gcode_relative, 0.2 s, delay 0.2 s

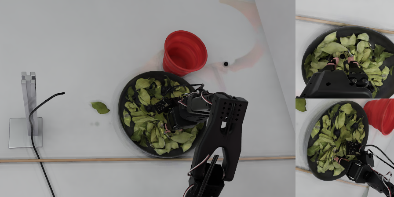R 202 -45 34, 0 -6 -100, -9 99 -6, 20. Camera -32 257 753, 38 -30 -87, -12 -95 27

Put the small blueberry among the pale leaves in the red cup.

G91 G1 X-0.1 Y0.5 Z-0.1 A0.0 B0.0 C0.0 S14.4
